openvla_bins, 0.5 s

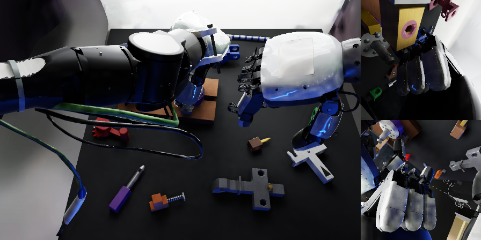R 134 14 442, -29 86 42, 91 39 -16, 62, tips 39 116 69, 42 29 76, 23 74 4, 38 72 -9, 49 71 -26. L 18 -61 550, 27 63 73, 40 -76 51, 47, tips 33 -109 76, 34 -36 78, 17 -76 7, 31 -76 -4, 42 -80 -24. Camera 463, -3 -56 -83

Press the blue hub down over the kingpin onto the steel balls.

128 128 128 128 128 128 179 128 128 128 128 128 128 128 128 128 128 128 128 128 128 128 132 113 104 128 128 128 147 128 128 128 128 128 128 128 128 128 128 128 128 128 128 128
